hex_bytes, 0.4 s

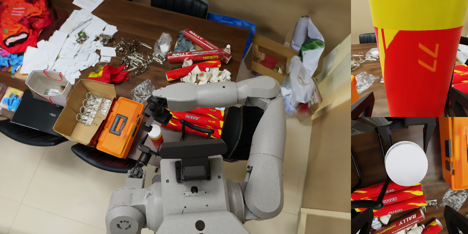R -96 1135 340, -7 99 -13, -87 0 49, 83. L -125 1330 286, 43 5 90, 90 -1 -43, 89. Camera 1575, -1 95 30, 100 1 0

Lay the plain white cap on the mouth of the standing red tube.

6967FD7448008008001197F780258A800800800003
